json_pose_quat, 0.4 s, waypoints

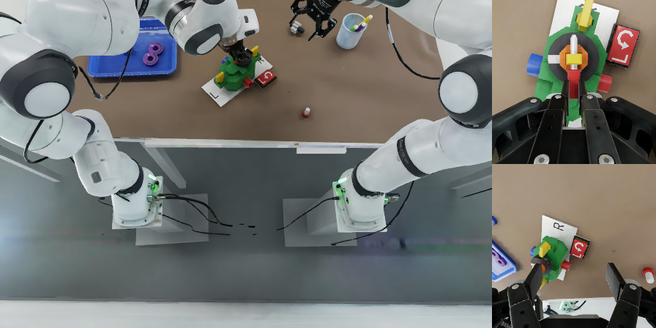R 446 -166 194, -4 42 -91, -53 -78 -34, 78. L 382 40 132, 21 -13 -97, -54 -84 0, 12. Camera -281 14 1001, 31 -1 -95, 1 -100 1
{"right": {"position": [0.446, -0.166, 0.194], "rotation": [0.201, -0.940, 0.266, 0.076], "gripper": 0.078}, "left": {"position": [0.382, 0.040, 0.132], "rotation": [0.036, 0.953, -0.277, 0.119], "gripper": 0.012}}

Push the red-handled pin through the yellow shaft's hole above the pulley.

{"left": {"position": [0.386, 0.038, 0.131], "rotation": [0.036, 0.953, -0.277, 0.120], "gripper": 0.000}}
